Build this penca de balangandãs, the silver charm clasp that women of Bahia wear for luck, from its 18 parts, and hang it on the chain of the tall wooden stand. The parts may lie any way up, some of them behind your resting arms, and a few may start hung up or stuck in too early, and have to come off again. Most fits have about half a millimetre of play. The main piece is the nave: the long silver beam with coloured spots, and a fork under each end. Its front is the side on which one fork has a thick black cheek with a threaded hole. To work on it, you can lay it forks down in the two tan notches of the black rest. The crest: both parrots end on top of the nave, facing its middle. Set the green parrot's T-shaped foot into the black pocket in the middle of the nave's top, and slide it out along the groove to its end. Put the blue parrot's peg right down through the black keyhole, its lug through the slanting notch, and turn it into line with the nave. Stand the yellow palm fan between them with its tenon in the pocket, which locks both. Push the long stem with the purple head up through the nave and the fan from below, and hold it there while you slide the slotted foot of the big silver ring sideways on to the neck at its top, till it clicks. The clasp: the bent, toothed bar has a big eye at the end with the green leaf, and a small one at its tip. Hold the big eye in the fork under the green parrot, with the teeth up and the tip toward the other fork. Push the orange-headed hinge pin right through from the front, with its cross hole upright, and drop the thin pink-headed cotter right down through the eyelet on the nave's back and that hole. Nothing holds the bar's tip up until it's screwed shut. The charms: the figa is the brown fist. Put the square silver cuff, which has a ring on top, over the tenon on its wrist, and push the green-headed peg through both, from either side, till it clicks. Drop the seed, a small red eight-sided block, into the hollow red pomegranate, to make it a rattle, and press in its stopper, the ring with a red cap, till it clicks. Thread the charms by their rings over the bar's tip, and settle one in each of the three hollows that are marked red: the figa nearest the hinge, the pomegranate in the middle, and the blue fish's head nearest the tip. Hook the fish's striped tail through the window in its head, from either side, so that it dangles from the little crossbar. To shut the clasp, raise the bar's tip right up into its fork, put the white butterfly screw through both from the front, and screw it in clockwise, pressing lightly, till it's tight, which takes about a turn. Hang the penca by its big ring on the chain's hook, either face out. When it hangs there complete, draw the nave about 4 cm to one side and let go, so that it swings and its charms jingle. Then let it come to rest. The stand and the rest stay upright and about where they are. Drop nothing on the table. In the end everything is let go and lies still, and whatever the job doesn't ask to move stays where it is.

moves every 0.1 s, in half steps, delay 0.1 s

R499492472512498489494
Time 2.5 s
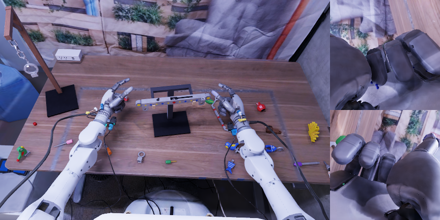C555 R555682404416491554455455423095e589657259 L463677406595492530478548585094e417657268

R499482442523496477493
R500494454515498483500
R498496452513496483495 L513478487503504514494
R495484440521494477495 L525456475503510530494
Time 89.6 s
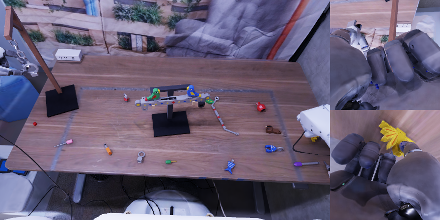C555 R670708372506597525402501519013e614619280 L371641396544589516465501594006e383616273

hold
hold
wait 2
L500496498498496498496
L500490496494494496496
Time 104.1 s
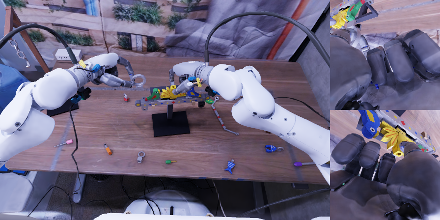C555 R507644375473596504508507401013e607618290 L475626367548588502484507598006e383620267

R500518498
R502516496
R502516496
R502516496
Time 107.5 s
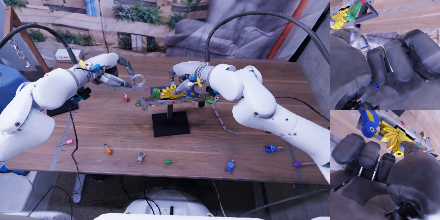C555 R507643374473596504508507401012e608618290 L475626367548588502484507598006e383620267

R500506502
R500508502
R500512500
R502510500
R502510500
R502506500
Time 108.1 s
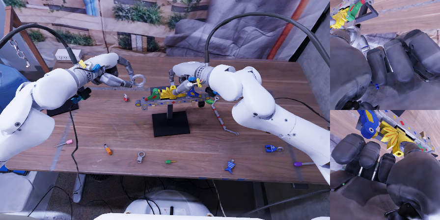C555 R507644374473596504508507401012e607618290 L475626367548588502484507598006e383620267

R502506500
R502506500
R500506500
R498504500
hold
R498502502
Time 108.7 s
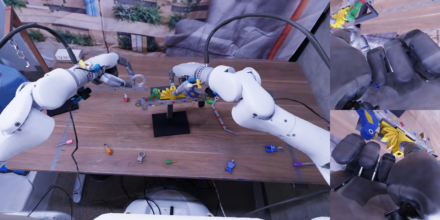C555 R507645374473596504508507401012e607619290 L475626367548588502484507598006e383620267

R500502504
R502500504
hold
R502500502
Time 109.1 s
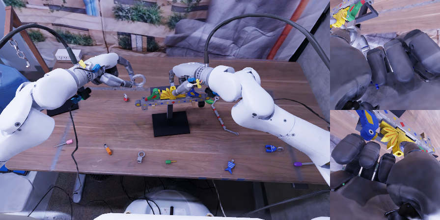C555 R507645375473596504508507401012e607619290 L475626367548588502484507598006e383620267

R504500500
R504500500
R502500496
R498498496
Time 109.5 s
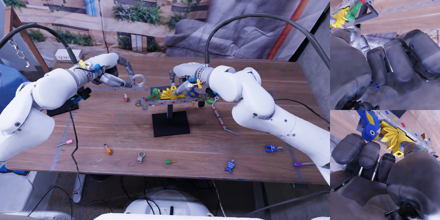C555 R508645375473596504508507401012e608619290 L475626367548588502484507598006e383620267

R498498496
R496498498
R496498500
R496500502
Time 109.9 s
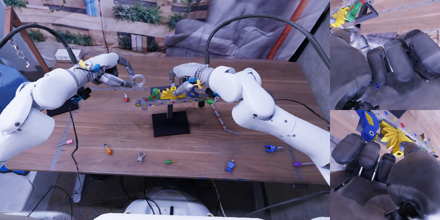C555 R507645374473596504508507401012e608619290 L475626367548588502484507598006e383620267

hold
hold
R500498500
R500504500
R500510500
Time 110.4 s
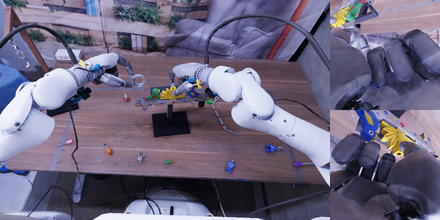C555 R507645374473596504508507401012e607619290 L475626367548588502484507598006e383620267

R500512500
R500512498
R500512498
R502512498
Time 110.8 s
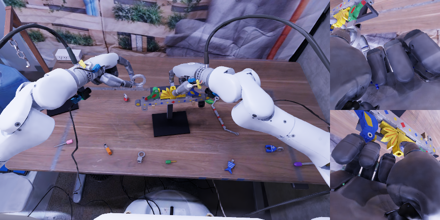C555 R507646375473596505508508401012e607619290 L475626367548588502484507598006e383620267

R502512496
R502512496
R502512496
R502512496
R502512496
R502512496
R502512496
R502512496
R502512496
R502512496
R502512496
R502512496
R502504498
R502496498
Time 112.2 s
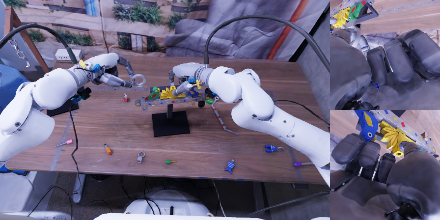C555 R507646375473596505508508401012e607619289 L475626367548588502484507598006e383620267

R502488500500500500491
R500480502
R500484502
R500492500
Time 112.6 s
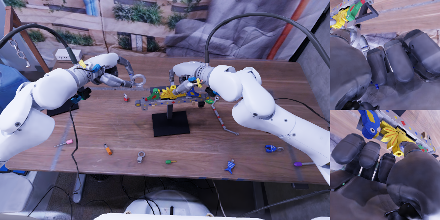C555 R507644375473596505508508401012e607618290 L475626367548588502484507598006e383620267

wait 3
R500500498
R500504496498502500491
R500506498
R500506498
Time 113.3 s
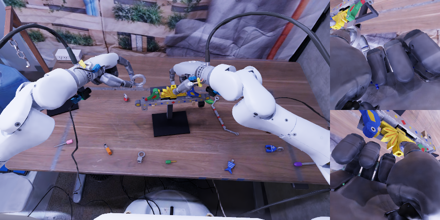C555 R507644375473596505507507401012e607618290 L475626367548588502484507598006e383620267

R500506500
R500508500
R500508500
R502506500
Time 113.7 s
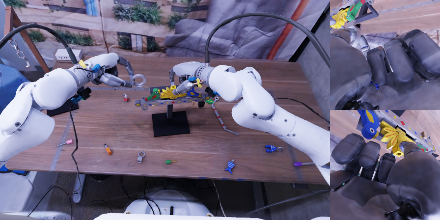C555 R507644375473596505508507401012e607618290 L475626367548588502484507598006e383620267

R502504500
R502504500
R500502498
hold
R498502498
R496502500
R496502502
R498500504
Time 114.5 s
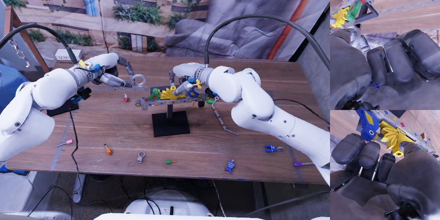C555 R507645374473596505507507401012e607619290 L475626367548588502484507598006e383620267

R502498506
R502498504
R504496502
R506496502
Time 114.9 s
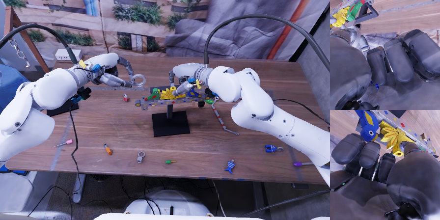C555 R507646375473596504508507401012e607619290 L475626367548588502484507598006e383620267

R504496500
R502498496
R498498496
R496498496
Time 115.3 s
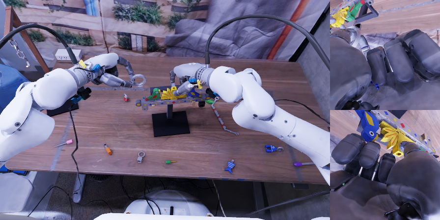C555 R508645374473596505508507401012e608619289 L475626367548588502484507598006e383620267

R494498498
R494500500
R496500502
hold
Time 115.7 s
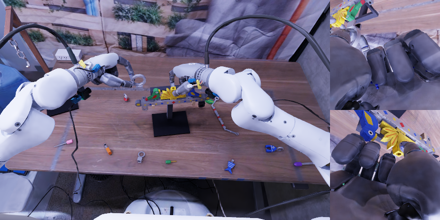C555 R507645374473596505507507401012e607619290 L475626367548588502484507598006e383620267

R500498502
hold
R500504500
R500510500
R500510500
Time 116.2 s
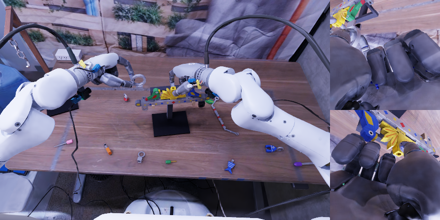C555 R507646375473596505507507401012e607619290 L475626367548588502484507598006e383620267

R500510498
R500510498
R500510496
R500510496
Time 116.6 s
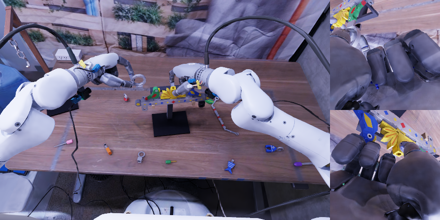C555 R507646375473596506507508401012e607619289 L475626367548588502484507598006e383620267

R500510496
hold
hold
hold
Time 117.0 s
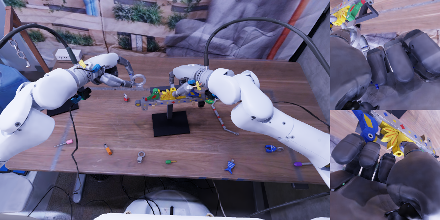C555 R507647374473596505508507401012e607620289 L475626367548588502484507598006e383620267

R500502500500500500514
R500502500500500500505
hold
hold
R500496502
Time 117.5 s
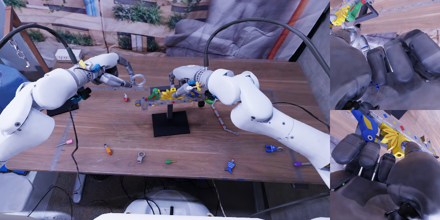C555 R507648374473596505508507401016e607620289 L475626367548588502484507598006e383620267

R500496502
hold
R504496500500500500509
R506494500500500500509
R508494500500500500513
R506496500500500500509
R508486502500500500505
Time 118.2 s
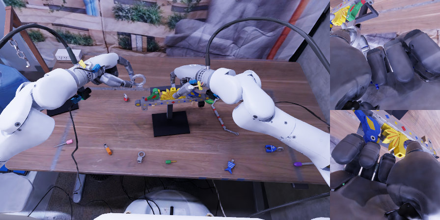C555 R509647375473596504507507400027e608619289 L475626367548588502484507598006e383620267

R510476502
R522450509
R531432515
R552448506508504500500
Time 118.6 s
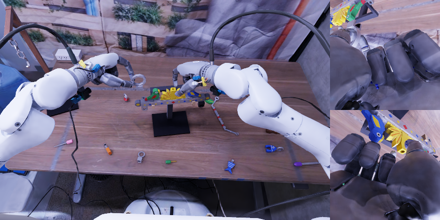C555 R511642374473596503508505400029e610617287 L475626367548588502484507598006e383620267

R568476493512508499500
R573502477510508498500
R545506480506504498500
R545504482506504496500
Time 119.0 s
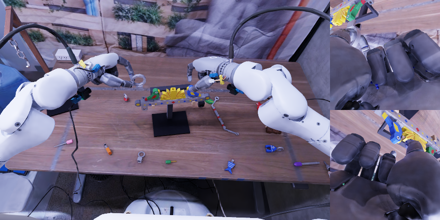C555 R524637374474596510503512401029e618612279 L475626367548588502484507598006e383620267

R557504477508504496500
R573504475508506496500
R547506482506504496500
R547508484506502494500e516488447
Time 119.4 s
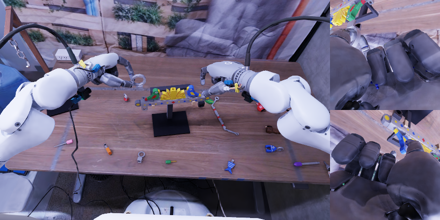C555 R534638370476596516501516401029e624607267 L475626367548588502484507598006e383620267

R555512477506502494500e519474433
R573516477504506494500
R547512482502504494500
R549516484504502492500
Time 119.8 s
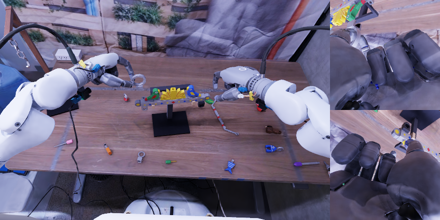C555 R545639366480596520499520402029e627601254 L475626367548588502484507598006e383620267

R557520479504502494500e497566436
R577528473502504494500e492604420
R563524479500506498500
R559524481500506498500
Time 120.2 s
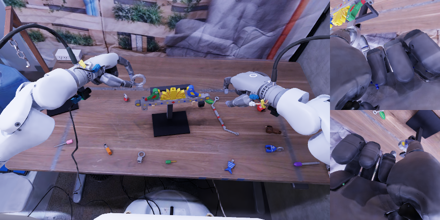C555 R555642363485596522500522403029e627608244 L475626367548588502484507598006e383620267

R559522481502500494500
R571528477500502494500e481560443
R549518486e486544463
R545518486500502498500
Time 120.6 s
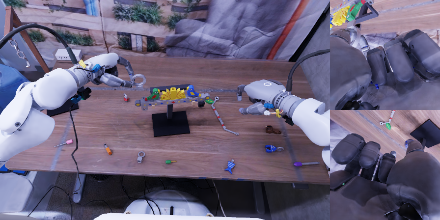C555 R566647359489597523500523403029e625618234 L475626367548588502484507598006e383620267

R555524483502500494500
R571534479500502494500
R547522486
R547522488498502496505
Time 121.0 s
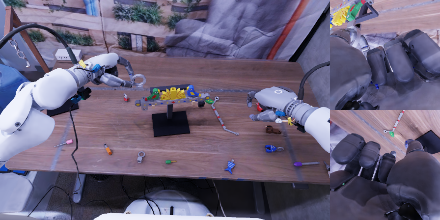C555 R575651356491597523501523403029e623622228 L475626367548588502484507598006e383620267

R555528483498498494505
R569538479498500494500
R547524488
R545526486496500498500
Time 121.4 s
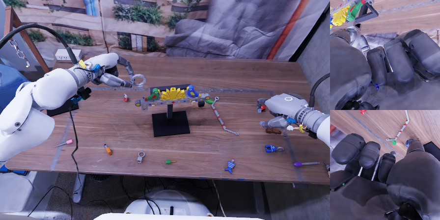C555 R586657352495597522503522402033e621623223 L475626367548588502484507598006e383620267

R553530484496498496500
R569540481496500496500
R545526486
R543528486496500498500
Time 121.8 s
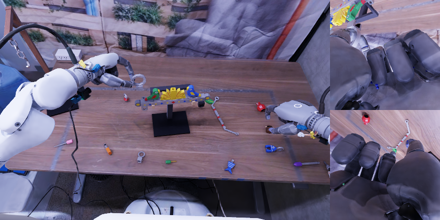C555 R595663349496598519505519402033e621623220 L475626367548588502484507598006e383620267

R551534484496498498500
R567544481494500496500
R544528488
R542528488496500498500
